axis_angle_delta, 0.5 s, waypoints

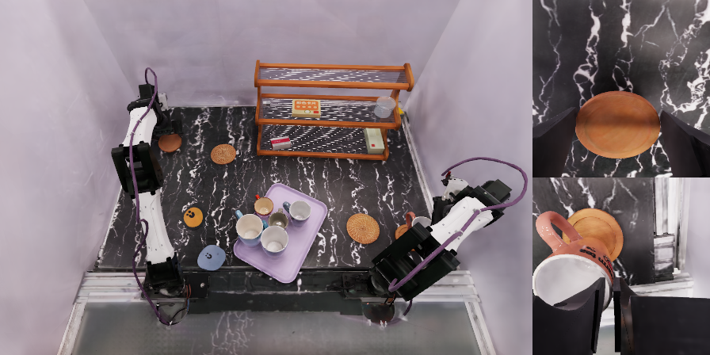R 141 -471 110, 37 -7 -93, -19 -98 0, 6. L 556 410 59, 49 8 -87, 18 -98 1, 87. Camera -185 0 942, 52 3 -85, 0 -100 -3

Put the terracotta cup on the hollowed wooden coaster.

right position: 0.1 0.3 -0.2; rotation: 0.35 -0.89 0.29 0.9; gripper: 0.0
left gripper: 8.1
